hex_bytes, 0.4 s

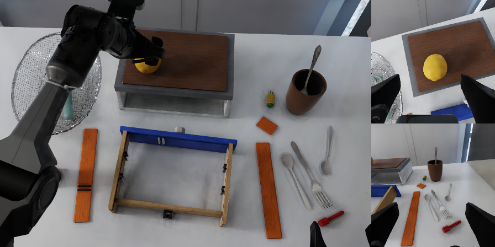R 304 694 167, -1 25 97, 100 9 -1, 100. L -90 635 536, 19 83 53, 94 0 -34, 92. Camera 861, 2 87 48, 100 -3 0

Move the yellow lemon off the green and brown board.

8008008008008008000007F882A89C7FA7C8801138
